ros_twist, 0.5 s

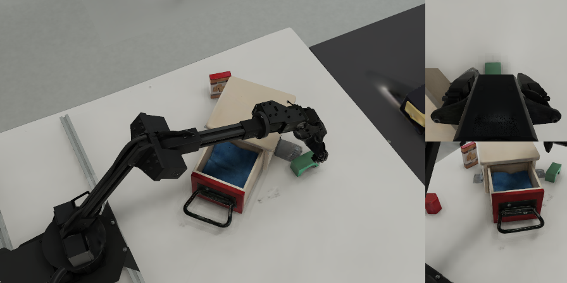R 501 -11 93, 39 1 -92, 4 -100 0, 56. Camera 98 -405 977, 21 48 -85, 91 -42 -1

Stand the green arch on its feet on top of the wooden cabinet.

twist: {linear: {x: 0.001, y: 0.001, z: -0.037}, angular: {x: -0.01, y: 0.05, z: 0.04}}
gripper: {position: 0.056}
